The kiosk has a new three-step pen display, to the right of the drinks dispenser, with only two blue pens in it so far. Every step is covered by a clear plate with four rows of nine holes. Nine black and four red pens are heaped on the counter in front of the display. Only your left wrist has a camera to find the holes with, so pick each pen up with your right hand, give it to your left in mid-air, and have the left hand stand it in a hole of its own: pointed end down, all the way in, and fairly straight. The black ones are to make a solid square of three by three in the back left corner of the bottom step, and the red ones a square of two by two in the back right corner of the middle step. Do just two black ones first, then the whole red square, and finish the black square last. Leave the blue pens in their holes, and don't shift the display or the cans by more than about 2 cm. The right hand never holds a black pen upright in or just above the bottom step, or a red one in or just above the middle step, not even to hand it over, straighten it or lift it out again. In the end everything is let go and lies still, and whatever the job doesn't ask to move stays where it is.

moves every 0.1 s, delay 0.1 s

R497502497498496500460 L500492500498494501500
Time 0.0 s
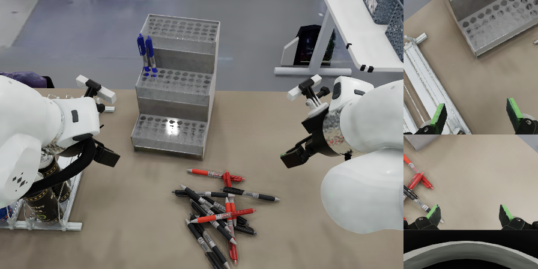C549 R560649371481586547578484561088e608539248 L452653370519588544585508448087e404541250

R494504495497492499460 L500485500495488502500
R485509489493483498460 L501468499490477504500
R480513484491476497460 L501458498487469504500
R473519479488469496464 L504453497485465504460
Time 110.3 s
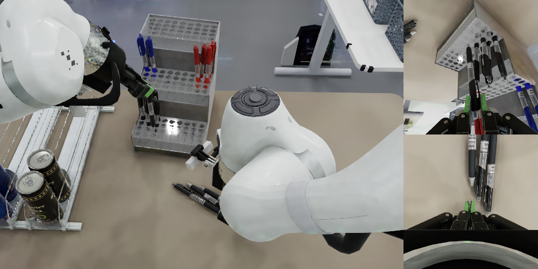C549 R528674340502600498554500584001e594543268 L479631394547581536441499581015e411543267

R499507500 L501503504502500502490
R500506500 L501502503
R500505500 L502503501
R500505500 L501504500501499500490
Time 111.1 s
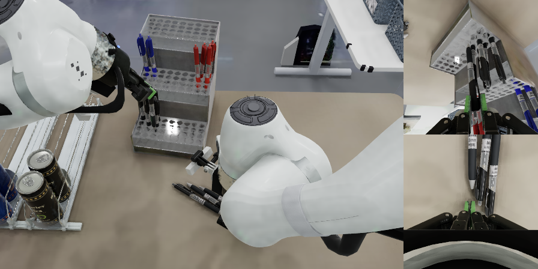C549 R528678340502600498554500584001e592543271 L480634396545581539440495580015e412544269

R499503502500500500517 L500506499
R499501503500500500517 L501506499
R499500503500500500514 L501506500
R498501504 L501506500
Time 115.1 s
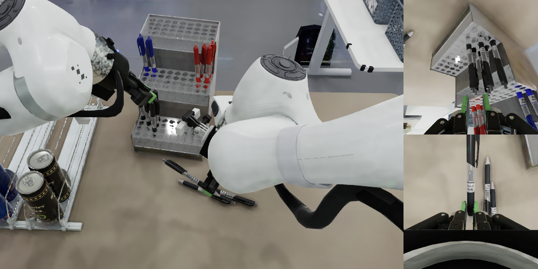C549 R512662351469595499541514590010e594543269 L479634394546580538441495581028e412543268

R488477502503493522491 L503469471499503500500
R489478503504494522491 L509469465498504499500
R488477503504493523491 L511469463498504500500
R487476503505493524491 L511469463498504501500
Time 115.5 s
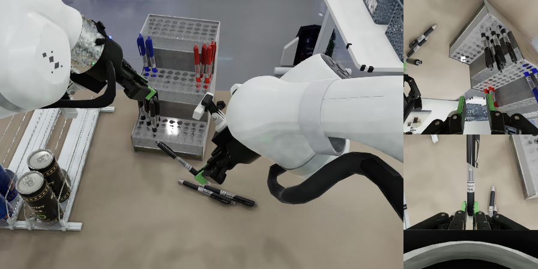C549 R506652352441581500526519595010e596541265 L481620382548581535445497584033e407541254

R487475504506494526491 L511468463499504500500
R486474504508494528491 L511469463499504500500
R486473504509494530491 L511469463498504500500
R484472506511495533491 L510471465498504500500
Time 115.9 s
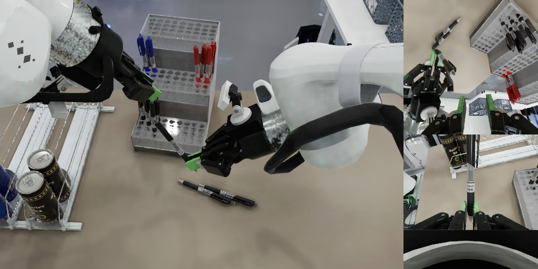C549 R500641354415553499509516598010e598541266 L487606366550581530451498587033e403541241

R483473508512496535491 L509472469498503500500
R486479507510498530491 L506482479499502500500
R489483506509499525491 L504489487
R492487503505500514491 L501498496
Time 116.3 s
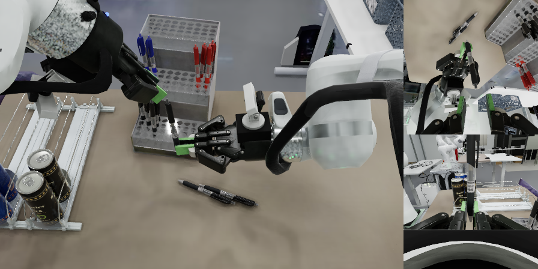C549 R494631356400510499499503600010e598544275 L490596355552581527455499589033e400543233

R497494502502500506491
R499496501
R499496500
hold
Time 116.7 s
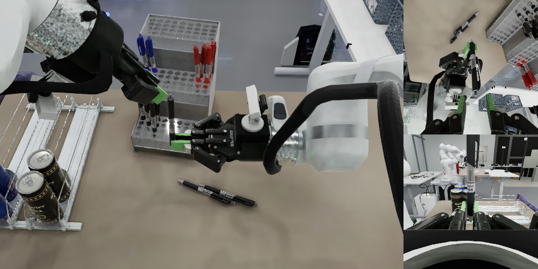C549 R493629357400501499499499600010e597545279 L491595354552581527455499589033e400543232

hold
L502504501
L504508502
L509515506500500501500
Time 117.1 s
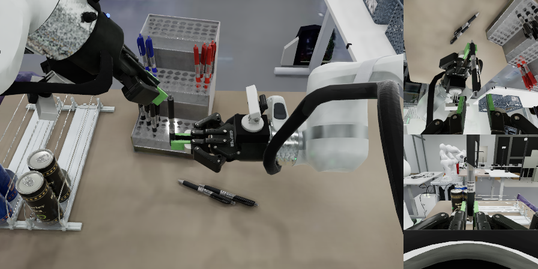C549 R492629357400501499499499600010e597545279 L491596354552581527455500589033e400543233

L512519508
L512517507500500501500
L509513506
L505507503500500500466
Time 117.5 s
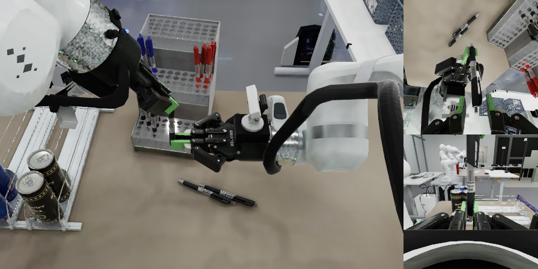C549 R492629357400500499499499600010e597545279 L495603357550582526455499589033e402542237

L503504502500500500466
L502500501500500500469
R500499500 L502499501500500500480
R500498501500501500519 L502498500500500500483
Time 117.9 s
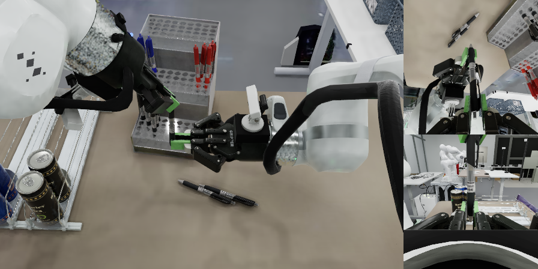C549 R492628357400500499499499600010e597545278 L495605357550582526455499589016e403542238

R500498501500500500519 L502498500500500500483
R506498500500500500519 L501498499500500500484
R511499500499500499509 L500497500
R519502500498500495500 L494502506
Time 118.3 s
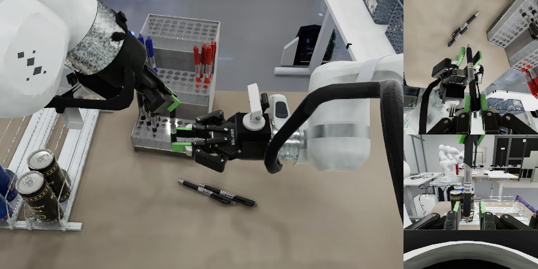C549 R494628357400500500500499600029e597544277 L496604357550582526455499589016e403542239

R522505500498500490500 L488507513500498500490
R515512502495500479500 L475518526500496499490
R506518503492501470500 L468524535501495499490
R498520505492502466500 L462529540501495499490
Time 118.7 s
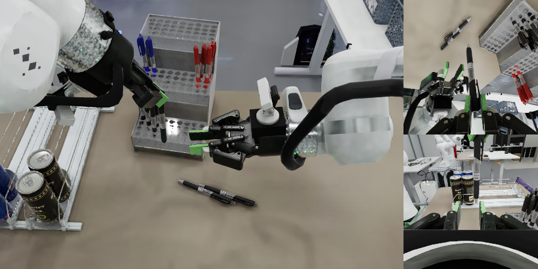C549 R502632358402522500501505600029e599542271 L488609365549582529451499587016e403541242

R497524505492503466500 L463528540501495498490
R500527505493504469500 L464527540501495498490
R500525506495504472500 L463528540501495498490
R500525505495504474500 L477524538500496499490
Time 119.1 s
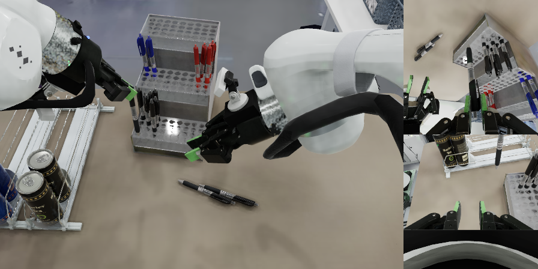C549 R501642360423564500511513598029e597542268 L471621382548581533444499583016e405541252

R501525506496505475500 L487520536500497499490
R500525506497505476500 L504513532
R501525505497505477500 L511510528
R501526506497505476500 L513506519
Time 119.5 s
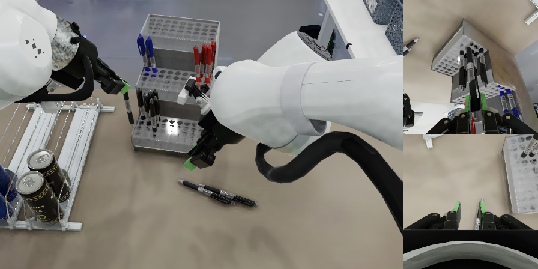C549 R501652361451587500523513596029e593544274 L467629395547581535441500581016e408542264

R501528507498506476500 L508504512
R501530507499506475500 L503500504
R501532507500506475500 L501499502
R501529507500505480500
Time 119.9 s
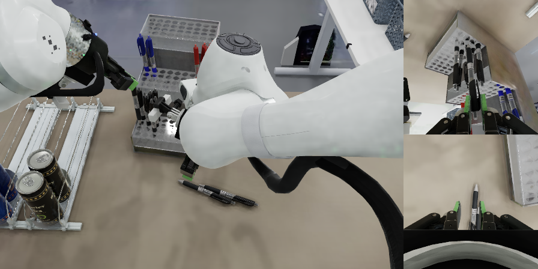C549 R502665362483599499535506594029e586549283 L470631399547581535441500581016e410543269

R499525506500503486500
R501514504500501494500
R501506503
R502501501
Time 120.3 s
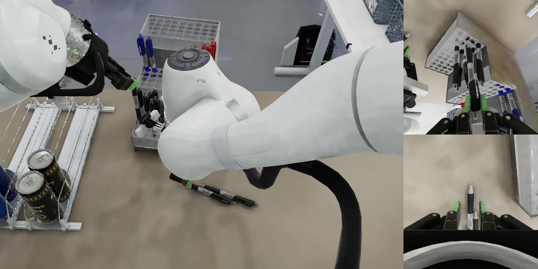C549 R502674364500600499539501592029e579555290 L470631399548581535441500581016e410543269

hold
hold
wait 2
R500501501 L501500501501500501490
R499503501 L502501502
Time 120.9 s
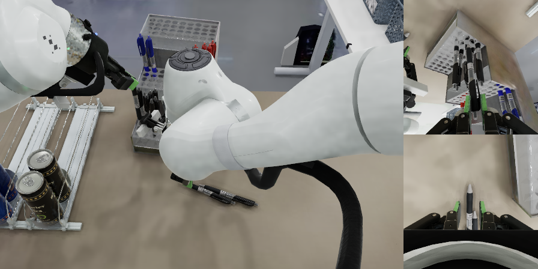C549 R502674364500600499539501592029e579555289 L470631400548581535441500581016e410543270

R499506501 L502502503502500502490
R499508501 L501502505503500503490
R500506501 L501502503502500502490
R500505501 L501504501
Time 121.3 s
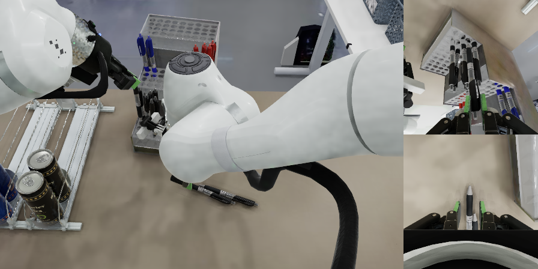C549 R502676364499600499539501592029e578556290 L471632401546581538441496581016e411544270

R500506501 L500504501
R500507501 L500504501
R500506501 L500505500
R500505501 L501506500
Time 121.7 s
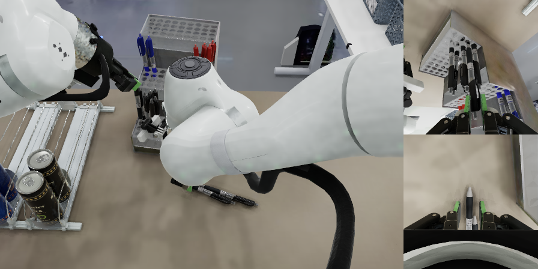C549 R502678364499600499539501592029e578557291 L471633402545581538441496581016e411544272

R499504501 L501506500
R499504501501501500472 L501506500
R500502501501501500472 L500506499
R501501501500500499475 L500506499
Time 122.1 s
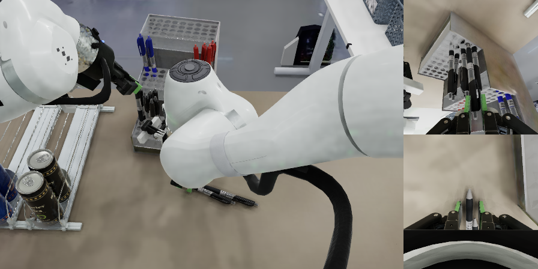C549 R502680364499600500539501592021e578557291 L471636402545581538441496581016e412544273

R501500501500500499485 L500505500
R500500501500500499491 L501505500
R500501500500500500491 L501503500
R500501500500500500491
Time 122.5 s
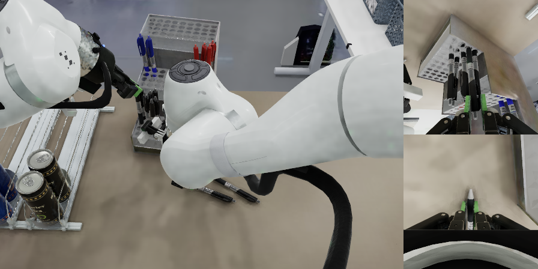C549 R502680364500600500539500592010e577557291 L471638402545581538441496581016e412545273

hold
hold
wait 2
R500495500 L500500499500500501514
R500490500 L499500499500500501505
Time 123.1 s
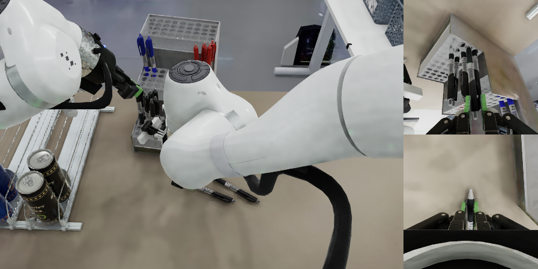C549 R502680364500600500539500592010e578557291 L471638402545581538441495581016e412545274

R499478499499508504491 L499500499500499501505
R499470497498516509491
R498466495495527517491 L499498499
R497469492493537522491 L498495499
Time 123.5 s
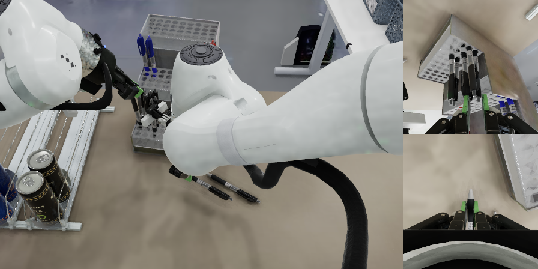C549 R501670365490599499556507583010e581553287 L471638401544581538441495580020e412544273

R496472493489539524491 L496485494500501500514
R495473492487538524491 L496477489500501500514
R494474493483535523491 L502471477499502500511
R496476493481532522491 L508472469498502500500
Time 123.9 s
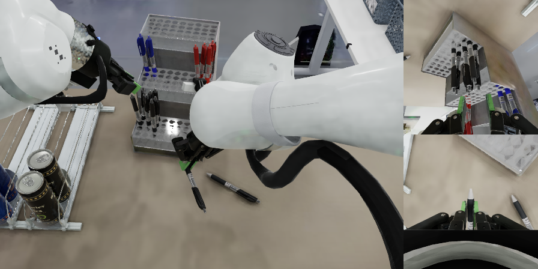C549 R499657363455590499584542535010e589547279 L470631398545581538442495581033e410543267

R494476493477531523491 L516472463499503500500
R495475493475530524491 L517472461499504500500
R495475493471528524491 L518472459498504500500
R495475494468527525491 L517472460498504500500
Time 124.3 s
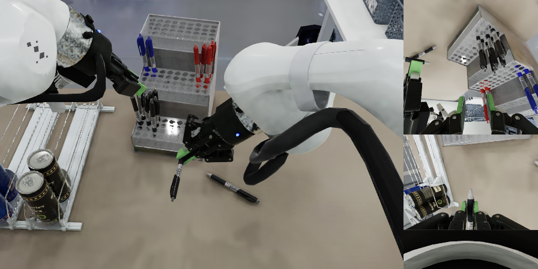C549 R496647361427569498567570474010e594544275 L477618383548581534446497584034e406541254

R495475494464523525491 L518472460499503500500
R495475494461521526491 L519473460499503500500
R495476494459516526491 L518473461499504500500
R496479495459513526491 L517473463498504500500
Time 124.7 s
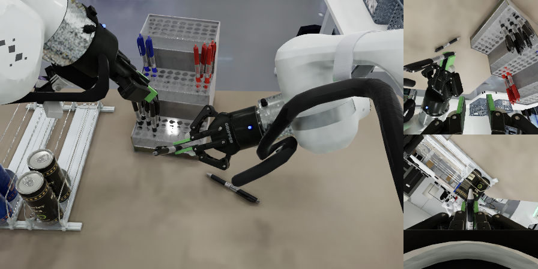C549 R494636359406535498523554419010e596544275 L485606366551581530451498587034e402541241

R496482496461509523491 L512480472
R497483497466506521491 L509486479499502501500
R497487497479503513491 L504495491
R499494499490501507491 L502498497
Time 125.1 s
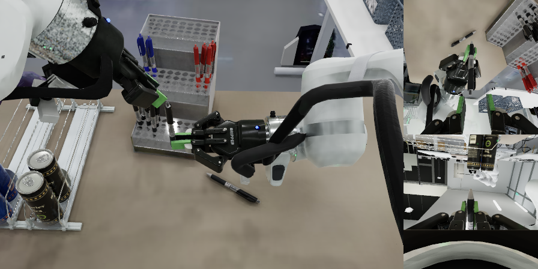C549 R493629358400503499501507400010e597546280 L490598355552581526455500589034e399543233

R499495500496500502491
R499497500
hold
hold
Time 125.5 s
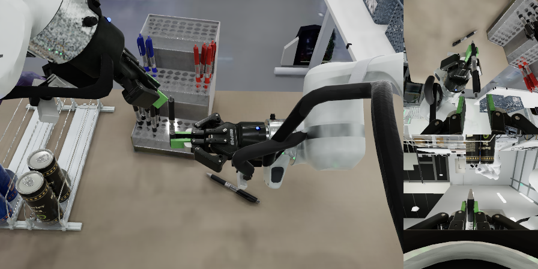C549 R493628358400500500500501400010e597546281 L491597354552581526455500589034e399543233

hold
hold
hold
hold
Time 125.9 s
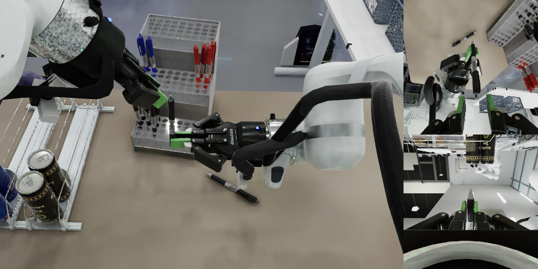C549 R493628358400499500500501400010e597546281 L491597354552582526455500589034e399543233

L502504502
L505507503
L509513506501500501500
L512517507501500502500
L511516506
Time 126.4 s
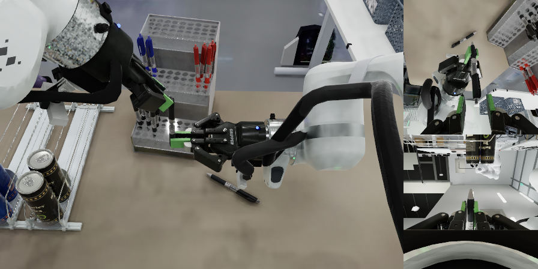C549 R493628358400499500500501400010e597546281 L493601356550582526455499590034e401542236

L508512505
L503505503501499500465
L502502501501500500465
R500499500 L501500500501500500468
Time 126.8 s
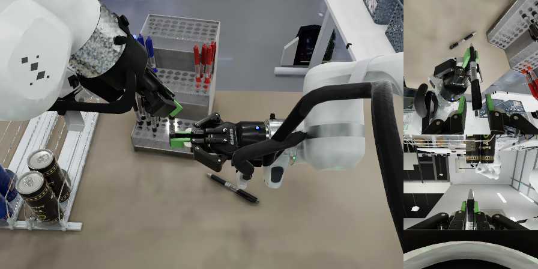C549 R493628358400499500500501400010e597546281 L496606357549583527455498589026e403542239

R500498500 L500499500500500500479
R501498500500500500519 L501499499500500500485
R501497500500500500519 L500498499500500500485
R508498500500500500518 L500498499500500500485
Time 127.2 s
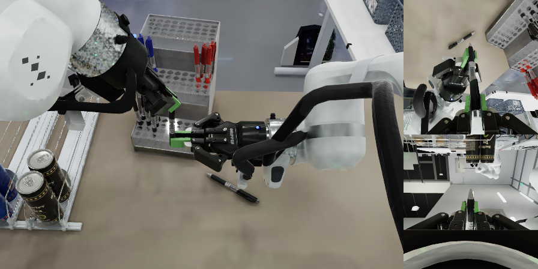C549 R493628358400499500500501400015e597546281 L496605358549583527455498589015e403542239

R514498500500500500509 L499497500
R522502499507499496500 L491503508500499499490
R525505500514498491500 L483510515500497499490
R522510501527496482500 L471521528500495498490
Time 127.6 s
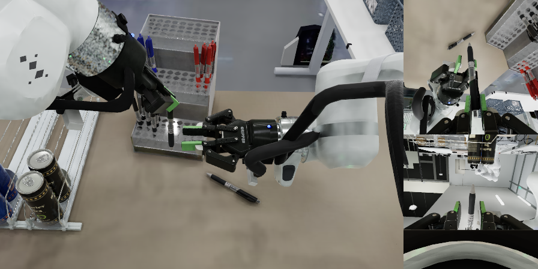C549 R499628358400503500501509400029e598544278 L494606359549583527454498589015e403541240

R517514502537493477500 L467528534501494498490
R513517502541489474500 L461531539501494498490
R512520503541485473500 L462530539501494498490
R514523504539481473500 L468527538501495498490
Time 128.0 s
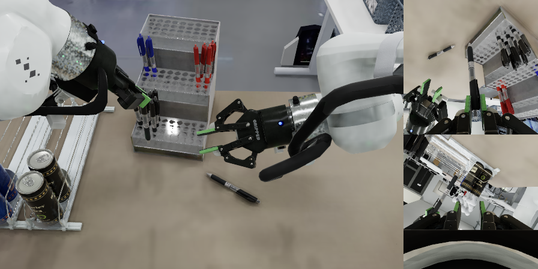C549 R507634359407537498524557422029e600542269 L479618374548582532445499584015e404541247

R514523504537477473500 L474527537501496499490
R514526504534473473500 L492520534501497499490
R514526505531471473500 L505514532
R514527505527468474500 L512507524
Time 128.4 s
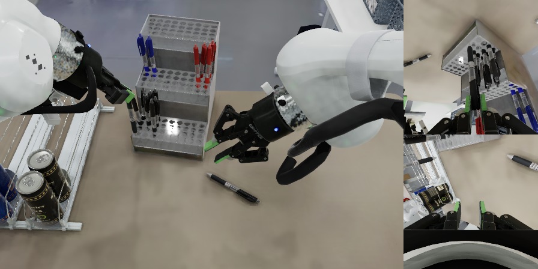C549 R513644360430572498570568478029e599541267 L471629388547581535441500581015e407541259

R515529506524467475500 L510505519
R515530506520465475500 L505501509
R514530506517464475500 L503500504
R513531506513462475500
